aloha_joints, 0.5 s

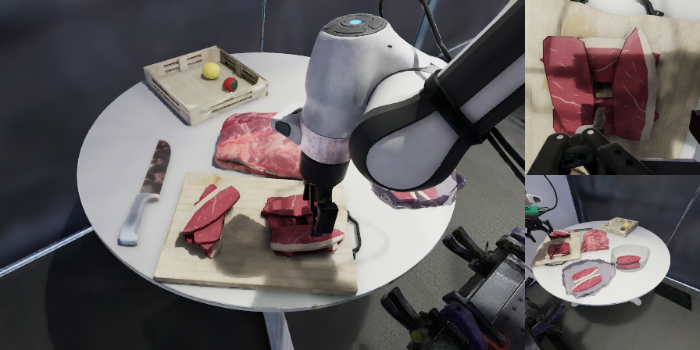R joints 6 15 14 -138 -9 154 -27, 462 178 114, 0 -1 -100, -83 56 0, 80. Camera 227 501 606, 54 -46 -71, -62 -78 3
[0.111, 0.267, 0.239, -2.415, -0.149, 2.682, -0.477, 0.90]

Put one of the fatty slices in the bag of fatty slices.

[0.110, 0.287, 0.241, -2.392, -0.160, 2.683, -0.463, 0.90]
